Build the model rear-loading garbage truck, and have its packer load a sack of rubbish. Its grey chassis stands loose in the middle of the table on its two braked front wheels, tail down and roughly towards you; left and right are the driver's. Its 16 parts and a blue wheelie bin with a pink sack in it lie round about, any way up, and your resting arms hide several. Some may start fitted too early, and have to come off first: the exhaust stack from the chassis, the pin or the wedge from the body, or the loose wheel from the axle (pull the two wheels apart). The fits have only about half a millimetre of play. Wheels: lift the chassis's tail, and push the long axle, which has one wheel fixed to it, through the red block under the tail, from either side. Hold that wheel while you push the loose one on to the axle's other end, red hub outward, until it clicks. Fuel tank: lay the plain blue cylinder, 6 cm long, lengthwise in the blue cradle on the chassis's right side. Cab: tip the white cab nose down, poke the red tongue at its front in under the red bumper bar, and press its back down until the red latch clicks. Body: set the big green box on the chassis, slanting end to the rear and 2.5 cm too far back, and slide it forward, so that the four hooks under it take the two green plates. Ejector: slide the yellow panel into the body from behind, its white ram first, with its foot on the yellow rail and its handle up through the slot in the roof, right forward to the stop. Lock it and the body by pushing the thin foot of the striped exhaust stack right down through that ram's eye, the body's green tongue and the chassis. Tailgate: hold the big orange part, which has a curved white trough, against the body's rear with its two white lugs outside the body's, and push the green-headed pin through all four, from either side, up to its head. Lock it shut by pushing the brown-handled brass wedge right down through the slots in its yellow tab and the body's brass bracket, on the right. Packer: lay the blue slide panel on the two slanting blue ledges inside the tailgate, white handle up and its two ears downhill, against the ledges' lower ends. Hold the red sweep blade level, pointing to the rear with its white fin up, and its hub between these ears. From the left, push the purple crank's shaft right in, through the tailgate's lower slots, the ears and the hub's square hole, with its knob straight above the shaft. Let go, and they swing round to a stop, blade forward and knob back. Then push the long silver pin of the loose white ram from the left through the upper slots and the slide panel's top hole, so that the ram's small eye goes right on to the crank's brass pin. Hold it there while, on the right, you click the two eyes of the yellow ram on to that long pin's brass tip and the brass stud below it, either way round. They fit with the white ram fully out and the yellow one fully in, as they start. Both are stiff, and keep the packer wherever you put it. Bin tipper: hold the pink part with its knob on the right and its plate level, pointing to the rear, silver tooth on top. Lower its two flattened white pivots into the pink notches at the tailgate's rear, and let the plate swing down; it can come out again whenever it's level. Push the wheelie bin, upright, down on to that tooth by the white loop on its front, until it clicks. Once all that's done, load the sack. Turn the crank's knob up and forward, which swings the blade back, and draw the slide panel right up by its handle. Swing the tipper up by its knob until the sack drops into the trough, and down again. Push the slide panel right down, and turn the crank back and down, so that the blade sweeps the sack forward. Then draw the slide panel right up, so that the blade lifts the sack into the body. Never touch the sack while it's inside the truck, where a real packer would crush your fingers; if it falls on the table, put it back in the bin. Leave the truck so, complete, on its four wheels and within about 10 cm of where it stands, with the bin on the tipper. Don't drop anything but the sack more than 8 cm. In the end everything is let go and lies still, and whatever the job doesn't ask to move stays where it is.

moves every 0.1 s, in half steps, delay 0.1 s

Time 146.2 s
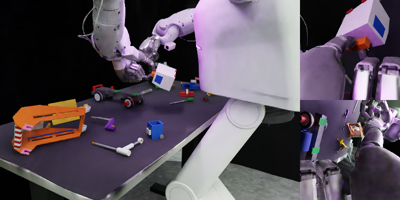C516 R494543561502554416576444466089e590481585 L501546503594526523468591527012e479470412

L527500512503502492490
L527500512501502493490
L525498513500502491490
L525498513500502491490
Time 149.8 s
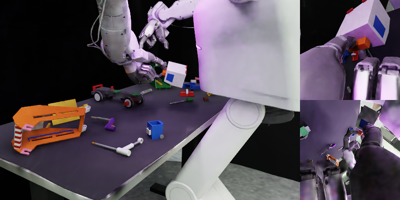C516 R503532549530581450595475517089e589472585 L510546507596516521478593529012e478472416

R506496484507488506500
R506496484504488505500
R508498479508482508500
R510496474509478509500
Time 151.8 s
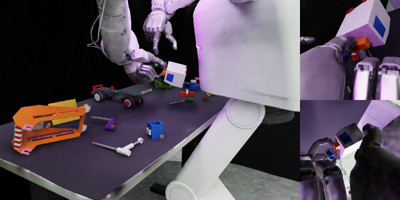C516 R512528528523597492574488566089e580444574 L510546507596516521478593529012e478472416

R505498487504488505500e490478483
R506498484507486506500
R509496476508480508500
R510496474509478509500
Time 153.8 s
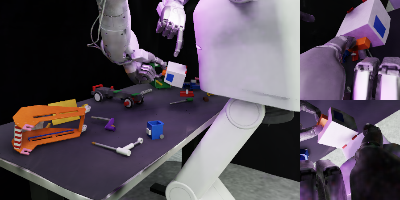C516 R520525508493597522530481593089e575426558 L510546507596516521478593529012e478472416

R505498487507488506500
R505504487505486507500
R507510482508480508500
R507510477510480509500
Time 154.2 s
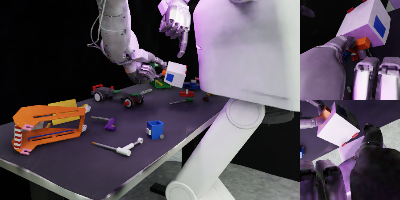C516 R521526503484595527517476596089e574423553 L510546507596516521478593529012e478472416

R501514488507488506500
R498518501
R497518503
R497516503
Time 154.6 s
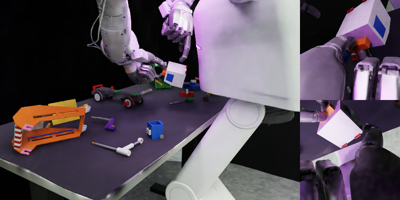C516 R522529502480594529513474596089e572423550 L510546507596516521478593529012e478472416

R499514503500498500500
R499512503
R498512501
R498510501
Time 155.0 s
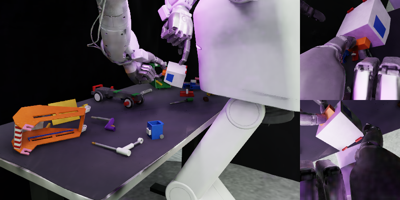C516 R521532503480594528512474596089e570425550 L510546507596516521478593529012e478472416

R499510503501498502500
R499510503
R498508501
R498506501
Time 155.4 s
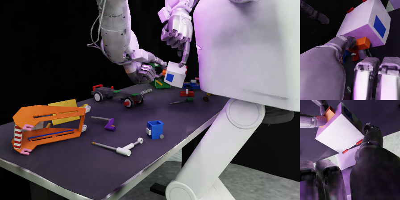C516 R521533503479593529512473596089e569425550 L510546507596516521478593529012e478472416

R498508501
R498508501
R500508500
R499508503500498500500
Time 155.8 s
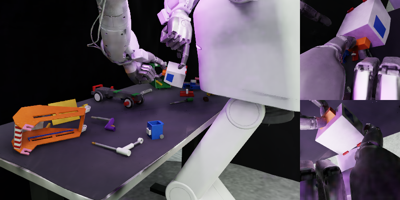C516 R520535503479593529512473596089e568426550 L510546507596516521478593529012e478472416

R499508503
R498506501
R498506501
R498508501
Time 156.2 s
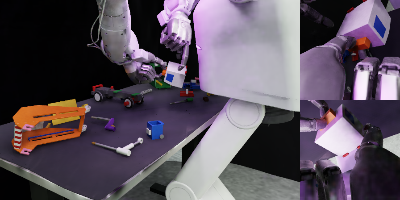C516 R520536504478593529511473596089e567427550 L510546507596516521478593529012e478472416

R500506500
hold
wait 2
R500502500503500501500
R499506498503502501500
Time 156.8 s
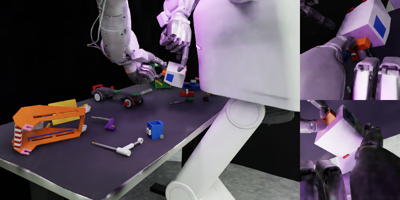C516 R520537504478593529511473596089e566427550 L510546507596516521478593529012e478472416

R497508499502504499500
R498508501502506499500
R498506501504506500500
hold
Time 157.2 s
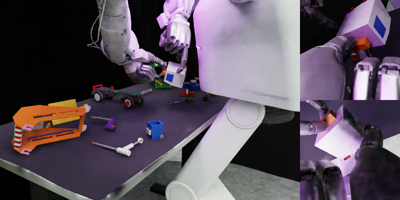C516 R520539504479593532514471595089e565428550 L510546507596516521478593529012e478472416

R499504498e497512512
R498506501500502500500e496514515
R499508503
R496506502502504499500
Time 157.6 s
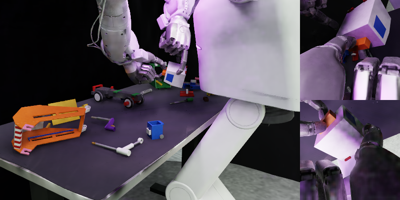C516 R519540504480593532515471594089e564430550 L510546507596516521478593529012e478472416

R496506502
R499506503
R499508503
R498508501e497512512
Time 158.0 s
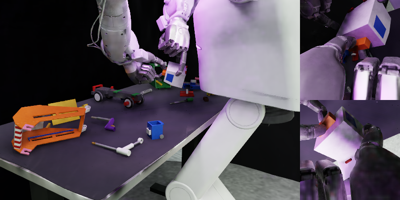C516 R519541504481592533516470594089e564431551 L510546507596516521478593529012e478472416

R499506503e498514514
R499506503
R497506503
R497506503
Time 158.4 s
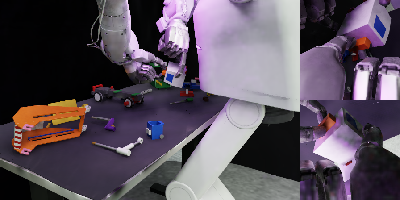C516 R519542505481592533516470594089e563432552 L510546507596516521478593529012e478472416

R499506503
R499508503
R498508501
R498504501
